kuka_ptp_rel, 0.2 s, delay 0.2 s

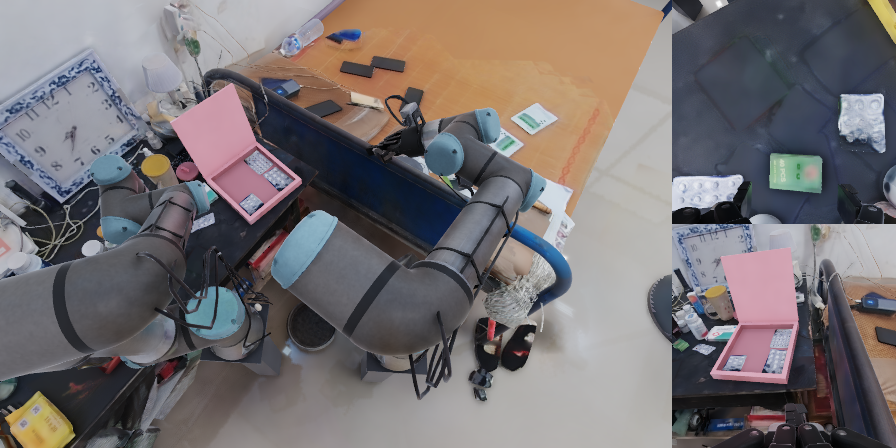R joints 55 -106 122 -89 -42 81, 438 -120 267, 26 72 -65, 86 -47 -18, 1. L joints 111 -100 140 -131 -90 -7, 257 462 68, 1 0 -100, -48 88 0, 72. Camera -196 -50 1042, 47 1 -88, 6 -100 2

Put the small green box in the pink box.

R: GRIP(0.3)
L: GRIP(72.3)
